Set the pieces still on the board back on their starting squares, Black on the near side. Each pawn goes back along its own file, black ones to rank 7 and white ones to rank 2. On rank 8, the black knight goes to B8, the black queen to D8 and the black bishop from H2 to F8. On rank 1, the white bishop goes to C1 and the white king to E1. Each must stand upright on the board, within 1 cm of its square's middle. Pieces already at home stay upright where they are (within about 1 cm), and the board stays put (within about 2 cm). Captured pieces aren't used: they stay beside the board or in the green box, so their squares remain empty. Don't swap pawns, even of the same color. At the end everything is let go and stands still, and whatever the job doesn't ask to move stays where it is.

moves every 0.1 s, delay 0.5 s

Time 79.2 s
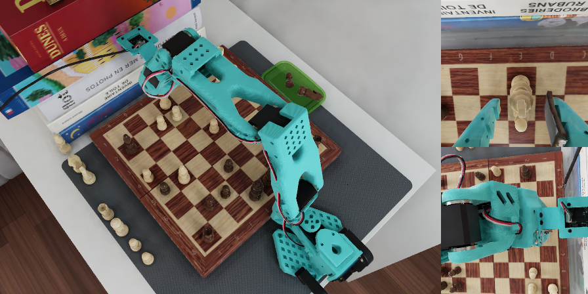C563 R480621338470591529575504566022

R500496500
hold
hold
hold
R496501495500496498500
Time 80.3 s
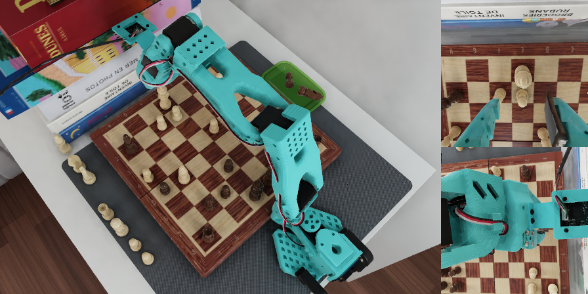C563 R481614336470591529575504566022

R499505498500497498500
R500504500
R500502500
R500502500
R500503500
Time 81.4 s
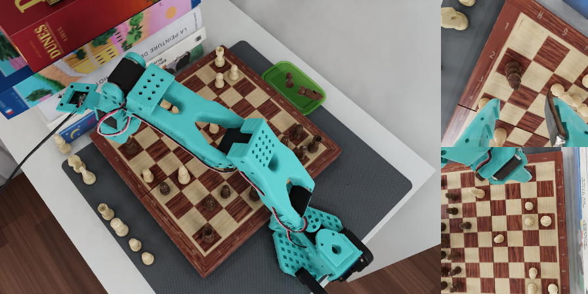C563 R469618317477596513531495595022

hold
hold
hold
hold
hold
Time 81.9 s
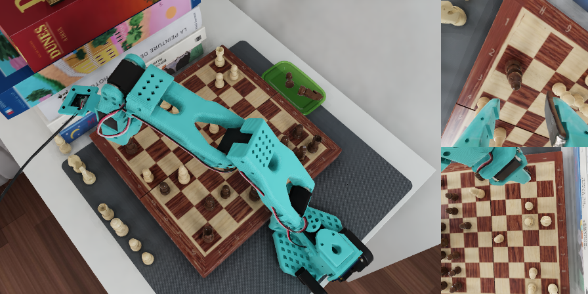C563 R469619317479597512531495595022

R497503500500499499500
R495506500
R497512499499499497500
R500515499498499495500
R501514499498500496500
R500513500499500497500
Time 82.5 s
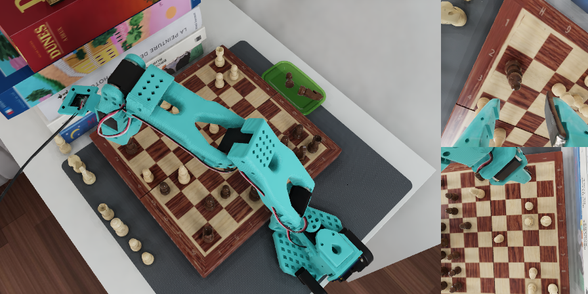C563 R469619317478597512530495595022

R502510503499501497500
R503508506499503498500
R502506506
R500502505500502501500
R501502504500502500477
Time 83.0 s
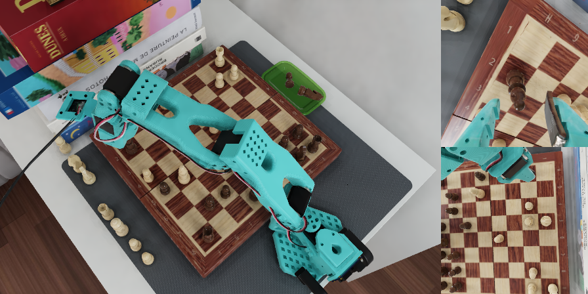C563 R467623317479597511529495596022

R503502504500502499477
R502501504500502500488
R502501503500502499490
R502501503500502500490
R503502503500501499490
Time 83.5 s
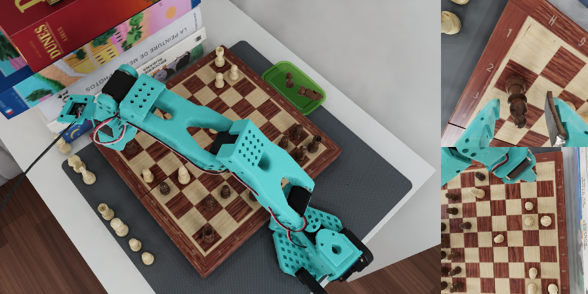C563 R467625318480597511528495596022

R504499503
R504496502499502498490
R505493497499500499490
R505492494500499501490
R507493493
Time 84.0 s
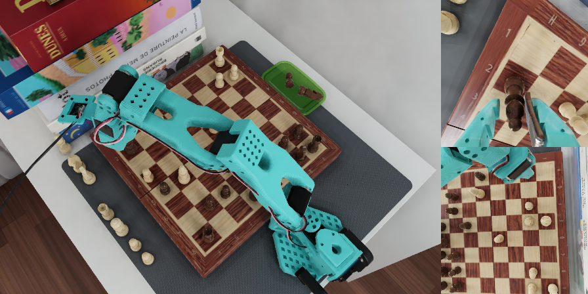C563 R467625318480597511529495596011

R506490494501499502490
R506492493
R507492494501499502490
R504495496
R501498498
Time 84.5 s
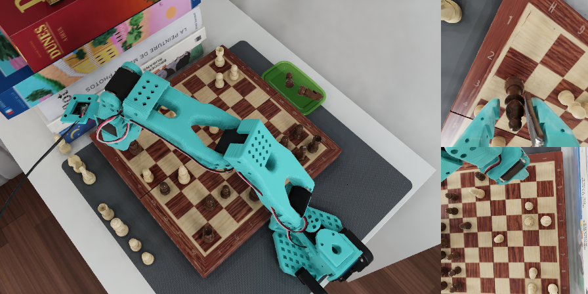C563 R469622317481598511528495596011

hold
hold
hold
R503497497
R507494493499501501490
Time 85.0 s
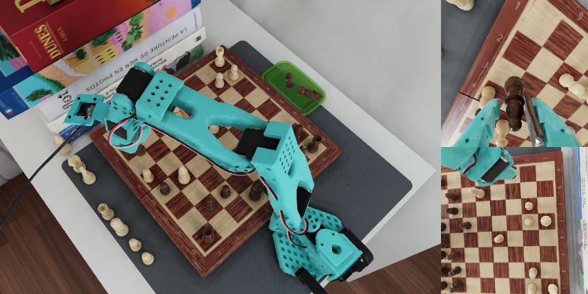C563 R472619314478597511527495596011

R505495495
R505495495
R507495493
R509493492500500500490
R511495491499499499490
R508497494
R507497494
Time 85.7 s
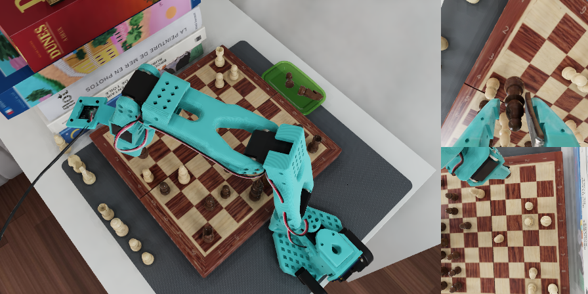C563 R474617312478597511525495597011

R509497491499500500490
R510497490499499500490
R510497490
R510497490499499499490
R511497490
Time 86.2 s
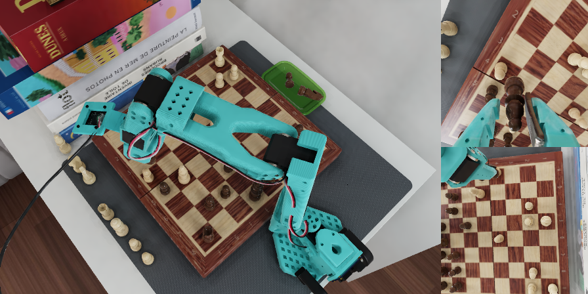C563 R477615309476597511524495597011

R512498491499499499490
R512498491499499499490
R513499491
R513500492499499498490
R514500493
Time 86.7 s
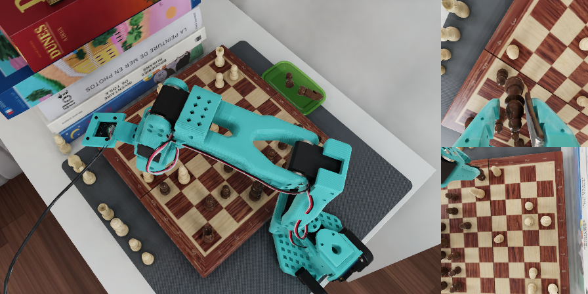C563 R480614304476597510521496598011

R514501493499500498490
R514501493499500498490
R514502493499500498490
R514502494499500498490
R514502495
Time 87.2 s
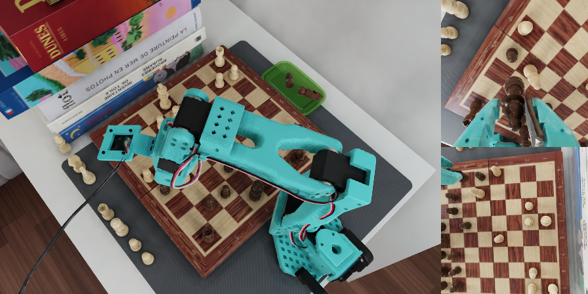C563 R486613300476597508518496598011

R514502495499500498490
R515503495
R514504495499500498490
R514505495
R514506496
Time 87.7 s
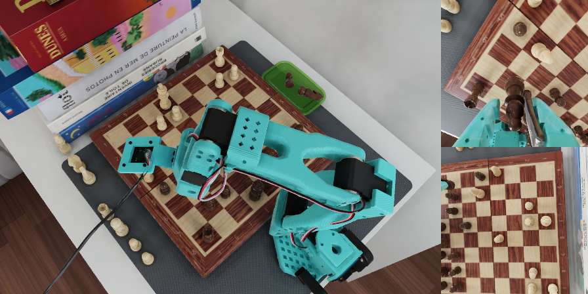C563 R493613297478597507516497599011

R514506497
R512507499500502500490
R510508501500504501490
R510510501500503502490
R510510501501501502490
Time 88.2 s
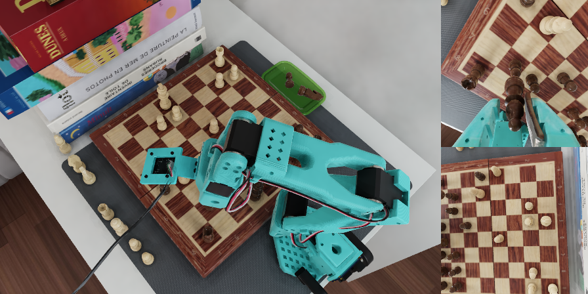C563 R499615294480598506514497599011

R508510502501502502490
R507510502501504502490
R505506502500503502490
R504505503501503501490
R505506503500503501490
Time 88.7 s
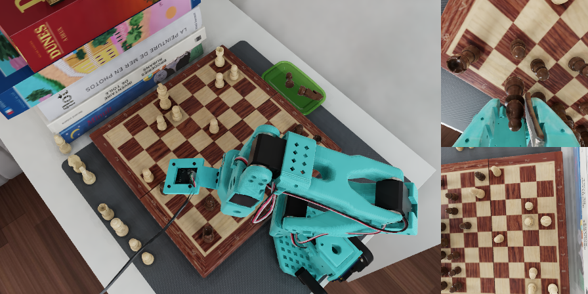C563 R505620293480598506514497599011

R503505502
R501504501
R501503501
R501502501
R501501501500501501514
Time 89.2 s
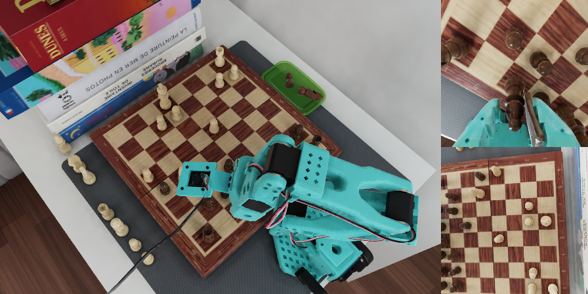C563 R508624293477597507518497598011

R501501501500501501508
R501501501500501500505
hold
hold
hold
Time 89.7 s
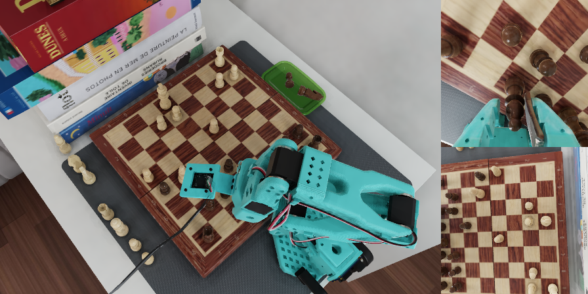C563 R508625293477597508518497598011

R500498499500499500500
R499495497500497500500
R500492497500497499500
R502490498499498498500
R499488499499499497500
R494486500
R496492500
hold
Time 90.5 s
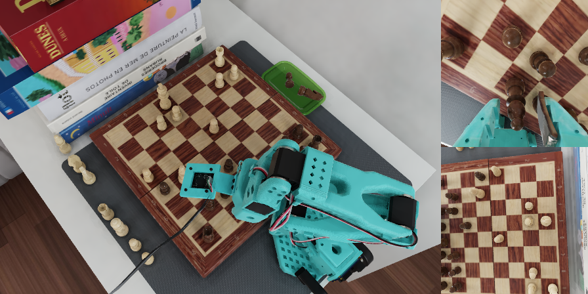C563 R508624293475596508518496598018

hold
hold
hold
hold
hold
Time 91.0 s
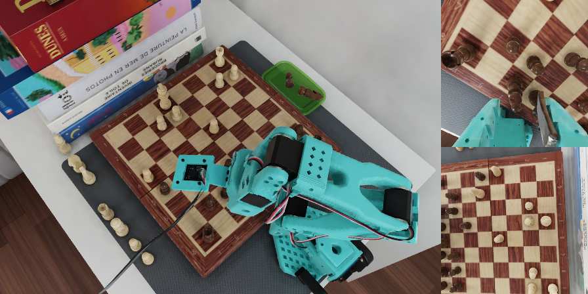C563 R506619294475596508517496598018

hold
hold
R499500501500501500500
R498500505499505498500
R498501512498511496500
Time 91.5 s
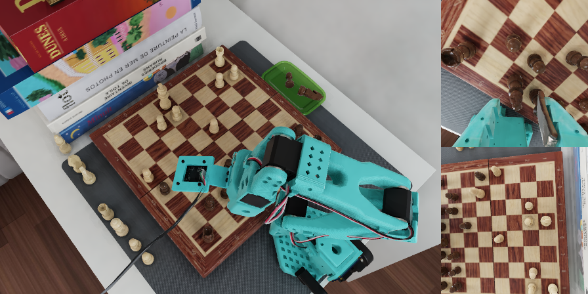C563 R506619293476597507516497599018

R498502518498517495500
R497503522497520494500
R499505524496521494500
R501507524496520494500
R502508523496519495500
R503507519497516496500
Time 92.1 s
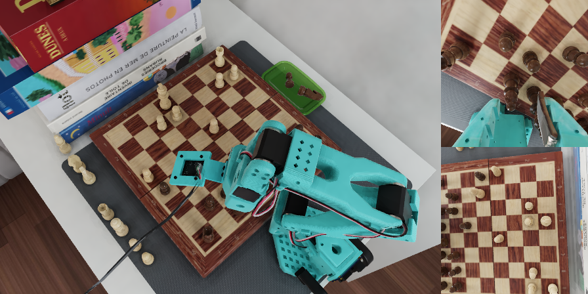C563 R506619296483598507524497597018

R503505512498511498500
R501502507500506500500
R500500504501503501500
R499500503501503502500
R500500503501503501500
